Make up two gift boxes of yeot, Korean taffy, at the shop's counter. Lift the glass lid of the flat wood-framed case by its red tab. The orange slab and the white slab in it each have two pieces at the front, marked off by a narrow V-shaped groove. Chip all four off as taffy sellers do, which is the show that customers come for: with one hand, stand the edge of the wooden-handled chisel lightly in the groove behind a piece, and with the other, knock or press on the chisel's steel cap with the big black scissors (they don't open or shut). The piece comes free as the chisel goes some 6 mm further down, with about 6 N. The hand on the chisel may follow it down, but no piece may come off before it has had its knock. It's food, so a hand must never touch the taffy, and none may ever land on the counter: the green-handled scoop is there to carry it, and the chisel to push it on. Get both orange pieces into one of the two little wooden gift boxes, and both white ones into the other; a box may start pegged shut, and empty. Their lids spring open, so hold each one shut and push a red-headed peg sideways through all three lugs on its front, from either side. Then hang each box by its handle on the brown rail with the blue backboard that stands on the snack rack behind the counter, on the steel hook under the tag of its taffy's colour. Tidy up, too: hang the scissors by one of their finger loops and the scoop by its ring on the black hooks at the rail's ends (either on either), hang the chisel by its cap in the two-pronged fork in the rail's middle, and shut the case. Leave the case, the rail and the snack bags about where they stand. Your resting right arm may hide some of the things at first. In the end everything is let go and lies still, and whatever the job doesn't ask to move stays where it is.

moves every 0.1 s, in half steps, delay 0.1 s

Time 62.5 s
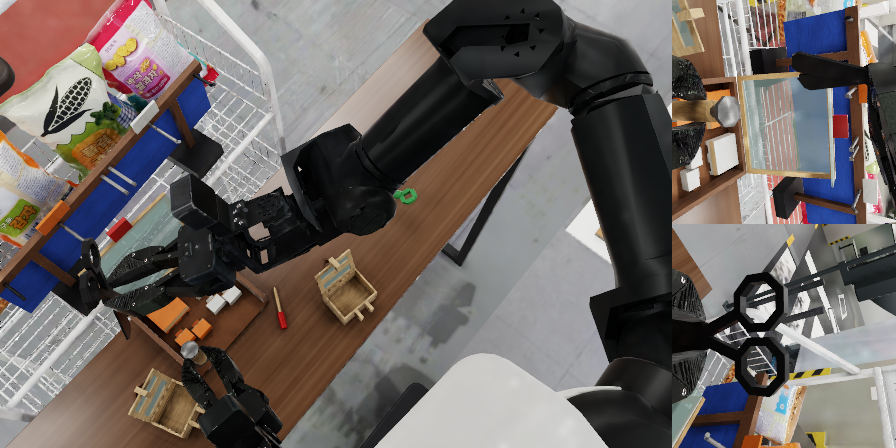C568 R422700303409534477483519597024e548631344 L448731289446544572580499560018e456689160

R445526478516512501490 L520514395498544501490
R447532482519514502490 L496514402498546501490
R453546481521518501490 L482520413497538504490
R457556485524522499490 L481518429497530504490
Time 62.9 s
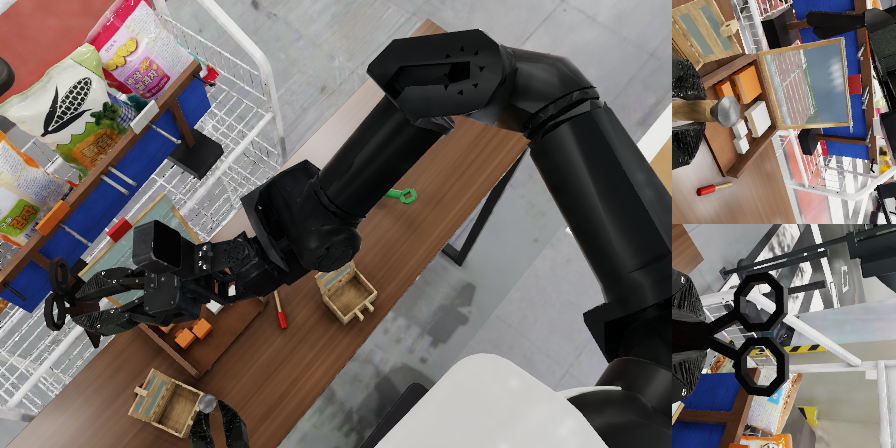C568 R411706300407535492493506600024e534635337 L453732271472543586595498531018e451668140

R460560482526522498490 L491514453496520502490
R462562485527522500490e443562443 L493510468496512502490
R462562490525520501490e454574442 L502504486
R461562492520520499490 L500506491
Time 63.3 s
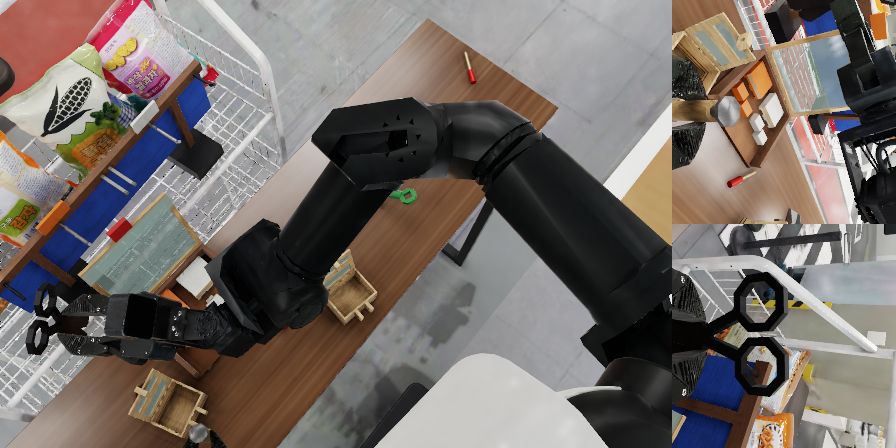C568 R403717297407535514510487599024e522645327 L451734263483544588598500518018e449656136

R463552502513512500490 L504504498
R469546513509506500490 L504502498
R478534524504504500490e506550484 L504502498
R486526516e513544494 L504502498
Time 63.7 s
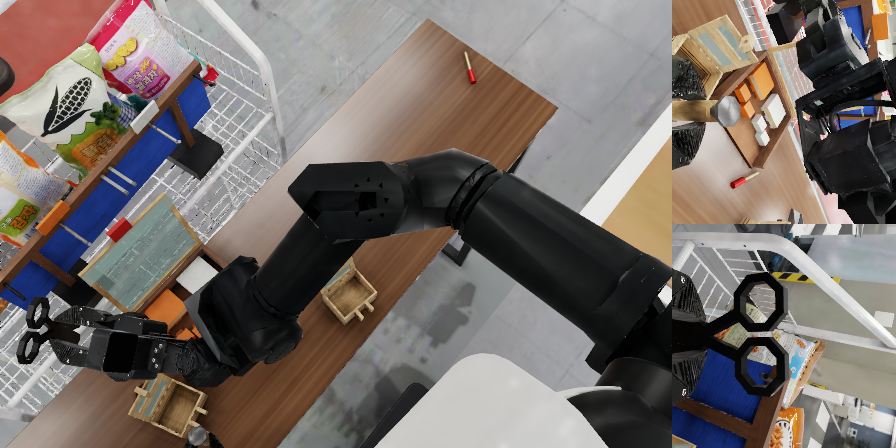C568 R396727298409533524517478596024e516655317 L450734263484544588598500518018e449656135

R492512511 L504502498
R495502504 L504502498
hold
hold
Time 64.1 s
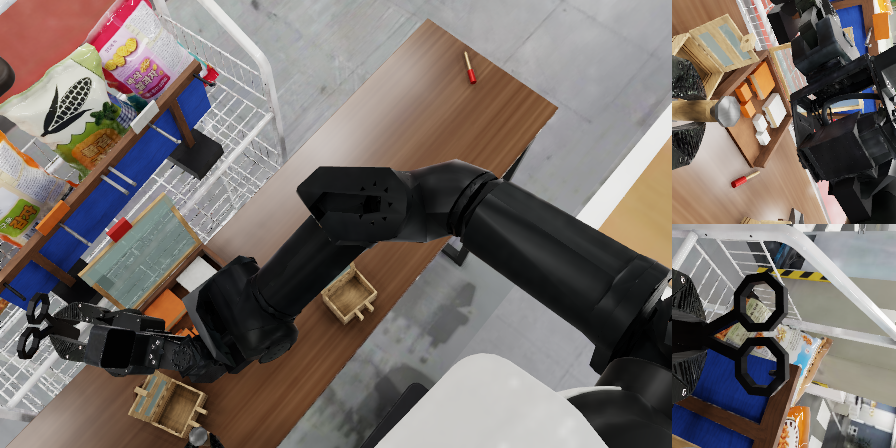C568 R394729300409533525518478596024e517660316 L451734263484544588598500518018e449656135

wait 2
R493500504
R485500510
R476500519
R472502520
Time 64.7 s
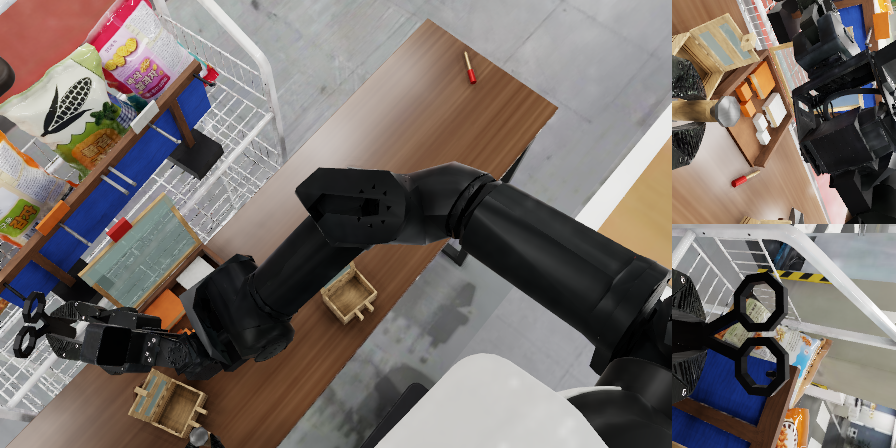C568 R392729301409533524517478596024e517661316 L451734263484544588598500518018e449656135

R475502521e503524488
R486502513e509524496
R491504513499504498490
R490506512
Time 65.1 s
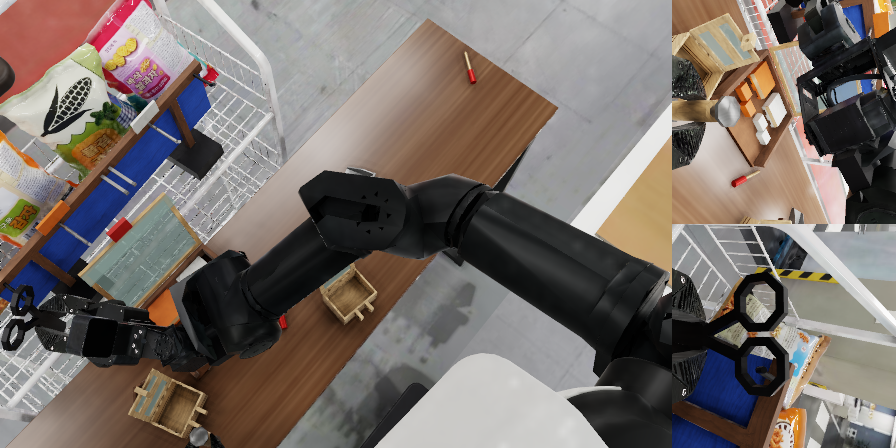C568 R388730304409533524517478596024e517664313 L451734263484544588598500518018e449656135

R487506511
R489508510e504520489
R493512508e505524488
R497514508500502500490
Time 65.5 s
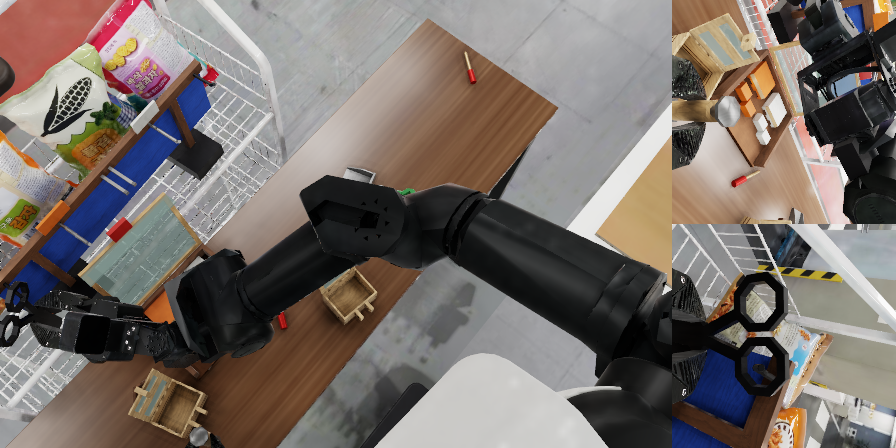C568 R386731305409533524517477596024e517666311 L451734263484544588598500518018e449656135

R499512507
R500504500
hold
hold
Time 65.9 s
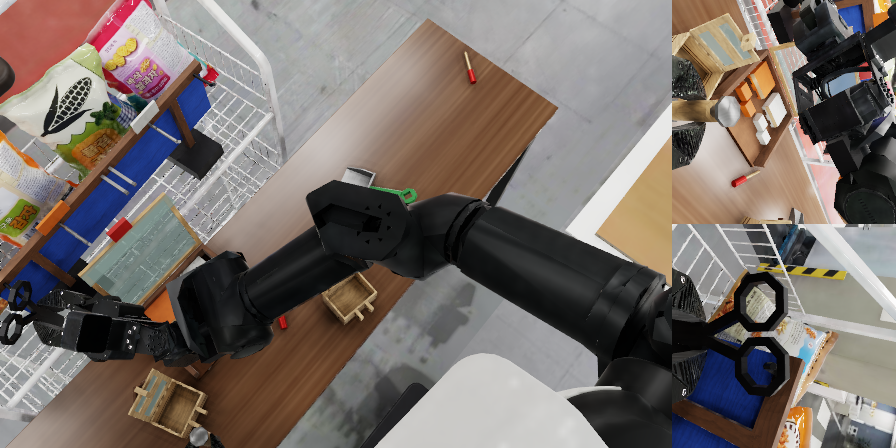C568 R386733306409533525518477596024e517669310 L451734263484544588598500518018e449656135

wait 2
R499500503500500500517
R499500503500500500517
R501500502500500500515
R500500500500500500507
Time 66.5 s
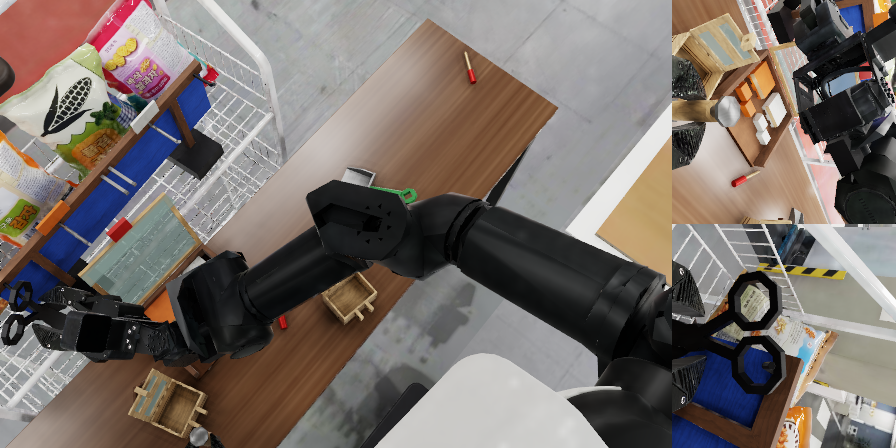C568 R386733306409533525518477596033e517668310 L451734263484544588598500518018e449656135

hold
hold
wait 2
R512498492
R522496485
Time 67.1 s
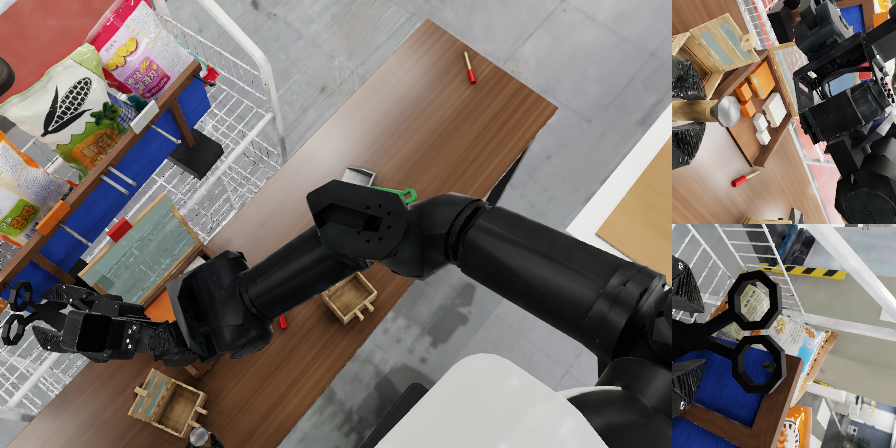C568 R386733306409533525518477596040e518668311 L451734263484544588598500518018e449656135

R545488465
R563480451
R576472441
R582468440e545496551
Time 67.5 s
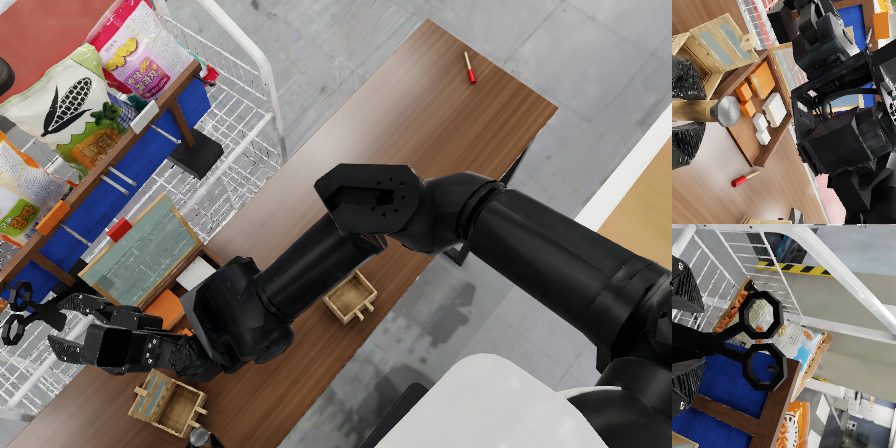C568 R395729301409533527520477595040e523666318 L451734263484544588598500518018e449656135

R591454467488492499506e567488570
R596442491475490499506
R597428526475490499505
R598424528475486499500
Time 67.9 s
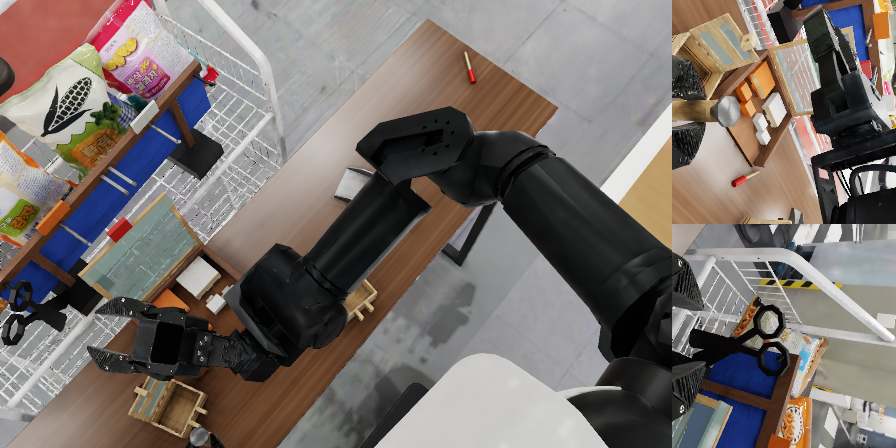C568 R414720298409536519515486598044e537661333 L451734263484544588598500518018e449656135

R602442546493484495500
R606460553508482489500
R610484562525480483500 L496496511502498499490
R611494568536478482500 L494492523504496498490
